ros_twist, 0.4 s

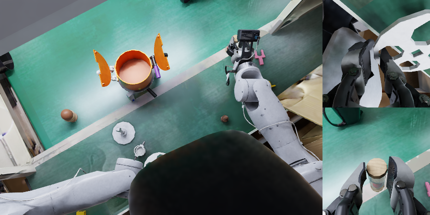R 496 -417 148, 89 -30 -35, -34 -94 -8, 31. L 109 73 72, -27 -24 -93, 84 -53 -11, 8. Camera 192 19 1037, 18 -7 -98, -37 -93 0

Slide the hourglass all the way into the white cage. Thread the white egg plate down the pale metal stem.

right_twist: {linear: {x: -0.078, y: 0.094, z: 0.041}, angular: {x: 0.20, y: 0.04, z: 0.40}}
right_gripper: {position: 0.020}
left_twist: {linear: {x: -0.020, y: 0.077, z: 0.070}, angular: {x: -0.21, y: 0.38, z: -0.15}}
left_gripper: {position: 0.000}
